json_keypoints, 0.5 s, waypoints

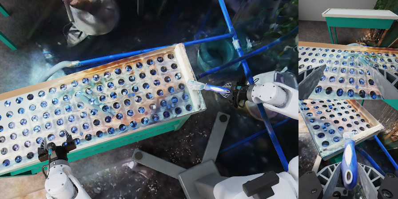R 426 -151 131, 49 43 -76, 75 -65 12, 30. L 501 589 265, 82 -1 -57, -1 -100 0, 83. Camera 251 293 1465, 20 -8 -98, -39 -92 0
{"right": {"points": [367.0, -202.1, 222.1, 407.4, -134.8, 128.0, 444.6, -167.2, 133.9]}, "left": {"points": [402.6, 590.2, 333.2, 500.6, 537.6, 264.9, 502.0, 640.2, 265.0]}}

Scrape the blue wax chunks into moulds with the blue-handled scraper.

{"right": {"points": [336.6, -114.9, 255.5, 384.6, -69.1, 155.1, 397.7, -84.1, 156.5]}, "left": {"points": [402.3, 589.9, 333.3, 500.3, 537.4, 264.9, 501.7, 640.0, 265.1]}}
